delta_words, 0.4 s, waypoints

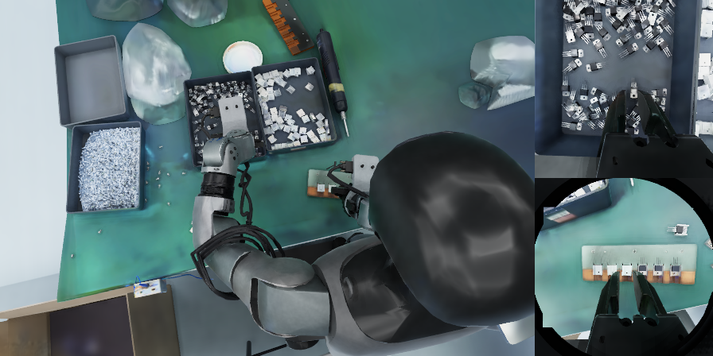R 171 725 171, -7 88 46, 99 13 -9, 17. L -70 742 305, -9 87 49, 98 1 18, 16. Camera 756, 0 96 27, 100 0 0

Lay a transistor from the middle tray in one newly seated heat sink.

R down 1 tipaway 0 close 1 L right 1 down 2 near 1 tipaway 0 close 15
